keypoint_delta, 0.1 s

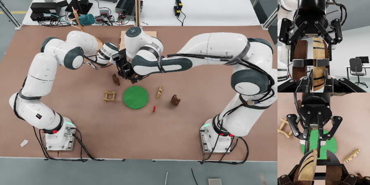R -25 856 540, 0 100 0, 87 0 50, 83. L -53 884 554, 43 -31 -85, -89 0 -45, 24. Camera 1123, -1 90 44, 100 1 0

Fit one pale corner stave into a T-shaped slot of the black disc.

R500500500534500520466500480 L502501498524498512481498491
